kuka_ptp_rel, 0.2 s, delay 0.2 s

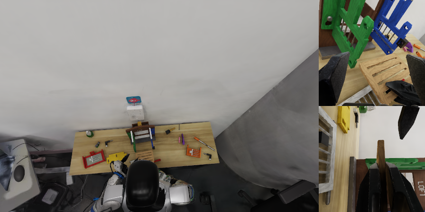R joints -17 -17 68 30 -70 8 -47, 175 51 74, 58 81 0, 1 0 100, 6. L joints 20 39 -26 -10 -40 -24 -13, 190 101 133, 82 -53 -21, -44 -82 37, 63. Camera 30 -40 1205, 43 -2 -90, -1 -100 2

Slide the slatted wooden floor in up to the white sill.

R: PTP_REL {A1 -0.86, A2 0.51, A3 -0.35, A4 0.82, A5 0.37, A6 -0.49, A7 0.17}
R: GRIP(0.0)
L: GRIP(64.6)
